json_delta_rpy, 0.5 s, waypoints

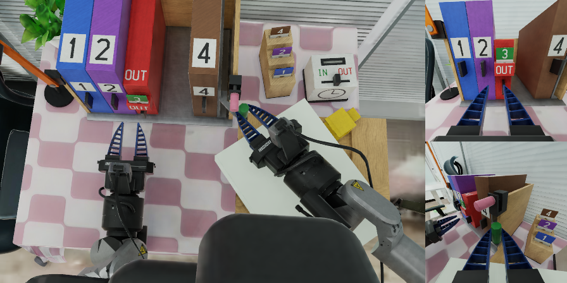R 398 -19 178, 72 67 -21, 68 -73 0, 20. L 374 232 99, 100 0 6, 0 -100 1, 32. Camera 96 33 1106, 25 1 -97, 5 -100 0

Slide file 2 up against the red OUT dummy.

{"right": {"position": {"x": 2.2, "y": -3.2, "z": 0.0}, "rotation": {"roll": -0.2, "pitch": 0.0, "yaw": -0.5}, "grip": 0.08}, "left": {"position": {"x": 0.5, "y": 32.5, "z": 32.3}, "rotation": {"roll": 0.6, "pitch": -4.8, "yaw": 0.3}}}
